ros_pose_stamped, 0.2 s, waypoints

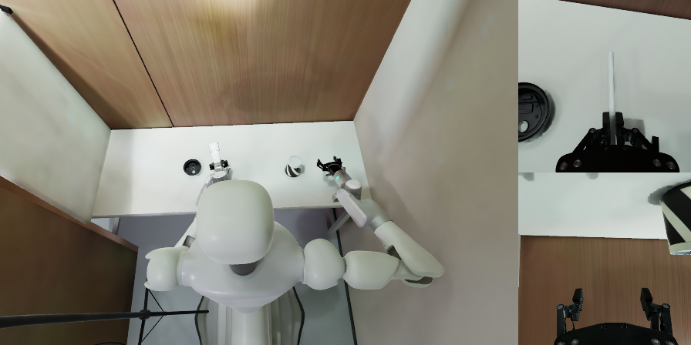R 490 -364 158, 84 16 -53, -19 98 0, 69. L 545 150 70, 76 18 -62, 23 -97 0, 7. Camera -113 -45 1230, 45 0 -89, -1 -100 0
right_pose: {position: {x: 0.4904, y: -0.3635, z: 0.1585}, orientation: {x: -0.083, y: 0.869, z: 0.046, w: 0.485}}
right_gripper: {position: 0.0691}
left_pose: {position: {x: 0.5448, y: 0.1503, z: 0.0699}, orientation: {x: -0.894, y: -0.105, z: -0.432, w: 0.050}}
left_gripper: {position: 0.0067}

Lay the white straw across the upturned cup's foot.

right_pose: {position: {x: 0.4904, y: -0.3637, z: 0.1585}, orientation: {x: -0.083, y: 0.869, z: 0.045, w: 0.486}}
right_gripper: {position: 0.0702}
left_pose: {position: {x: 0.5436, y: 0.1356, z: 0.0793}, orientation: {x: -0.898, y: -0.031, z: -0.438, w: 0.014}}
left_gripper: {position: 0.0050}
